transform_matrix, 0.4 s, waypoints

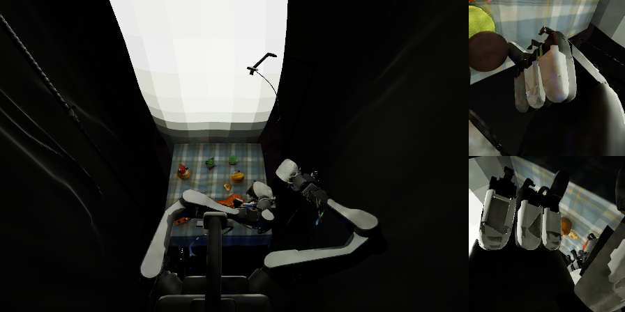R 430 -341 98, 0 0 -100, -88 -47 0, 55, tips 40 115 72, 44 38 85, 26 79 3, 39 82 -12, 57 74 -22. L 338 -168 42, -1 0 -100, 99 -16 -1, 43, tips 22 -106 82, 23 -42 88, 19 -76 14, 35 -76 4, 52 -75 -7. Camera -110 -32 1122, 55 -4 -83, -4 -100 2
right matrix: 0.475 -0.880 0.003 0.430 -0.880 -0.475 -0.002 -0.341 0.004 -0.001 -1.000 0.098; gripper: 0.055; thumb: 0.040 0.115 0.072; index: 0.044 0.038 0.085; middle: 0.026 0.079 0.003; ring: 0.039 0.082 -0.012; little: 0.057 0.074 -0.022
left matrix: 0.158 0.987 -0.007 0.338 0.987 -0.158 0.000 -0.168 -0.001 -0.007 -1.000 0.042; gripper: 0.043; thumb: 0.022 -0.106 0.082; index: 0.023 -0.042 0.088; middle: 0.019 -0.076 0.014; ring: 0.035 -0.076 0.004; little: 0.052 -0.075 -0.007

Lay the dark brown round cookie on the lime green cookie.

right matrix: 0.475 -0.880 0.003 0.430 -0.880 -0.475 -0.002 -0.341 0.003 -0.002 -1.000 0.098; gripper: 0.060
left matrix: 0.163 0.987 -0.008 0.341 0.987 -0.163 -0.001 -0.164 -0.003 -0.007 -1.000 0.034; gripper: 0.025
